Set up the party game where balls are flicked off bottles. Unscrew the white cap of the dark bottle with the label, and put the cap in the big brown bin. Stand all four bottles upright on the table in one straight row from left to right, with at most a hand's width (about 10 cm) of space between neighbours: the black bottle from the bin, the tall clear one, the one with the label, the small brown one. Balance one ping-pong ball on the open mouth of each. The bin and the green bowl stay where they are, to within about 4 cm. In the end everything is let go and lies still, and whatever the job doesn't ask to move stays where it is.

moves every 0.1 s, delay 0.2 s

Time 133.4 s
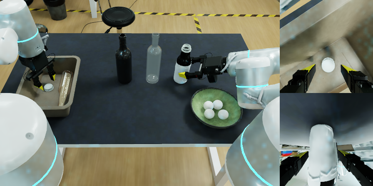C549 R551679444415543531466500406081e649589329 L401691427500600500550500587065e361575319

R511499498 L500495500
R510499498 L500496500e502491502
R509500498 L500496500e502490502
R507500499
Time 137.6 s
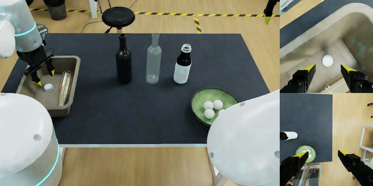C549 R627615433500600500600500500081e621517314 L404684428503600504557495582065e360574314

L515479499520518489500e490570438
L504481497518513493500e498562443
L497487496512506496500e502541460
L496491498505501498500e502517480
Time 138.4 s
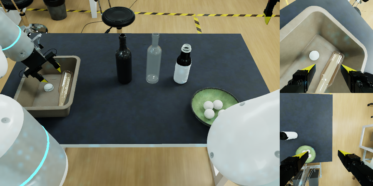C549 R627615433500600500600500500081e621517314 L412677427521593528577466554065e356603291

L501499500502502500500e501507496
L506499501507508502500e504521488
L511498500513513504500e508538479
L514495500517516505500e514551470
L512493498519517507500e520557465
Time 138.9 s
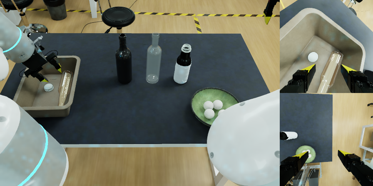C549 R627615433500600500600500500081e621517314 L414677428521591535584465540065e359611286

L508492498519515509500e525556464
L504493496517512510500e527550466
L501494495514508509500e525539471
L499495495508504505500e517523480
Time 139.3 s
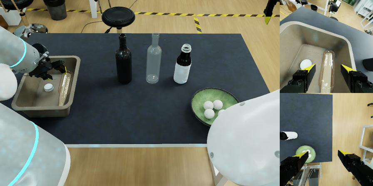C549 R627615433500600500600500500081e621517314 L419676428520583553596472508065e366631276

L499497496503501501500e507509491
L497498499
L498499500
hold
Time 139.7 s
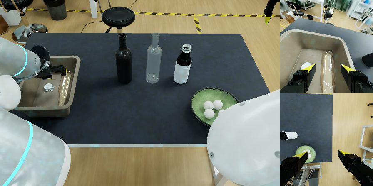C549 R627615433500600500600500500081e621517314 L419675426518579558597476502065e371639270

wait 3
L501505499
L502511498500499500500
L503516496
L504518495499498499500
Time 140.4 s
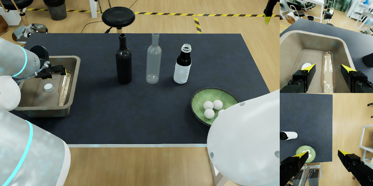C549 R627615433500600500600500500081e621517314 L418676427518579559597476503065e372639269

L503518497
L503518498
L503518498
L503518498
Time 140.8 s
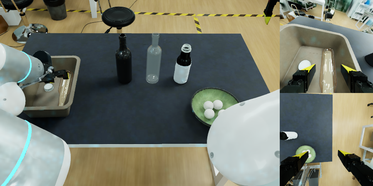C549 R627615433500600500600500500081e621517314 L420681426517579559597475504065e374642268

L503518498
L503518499
L503515499
L503512499
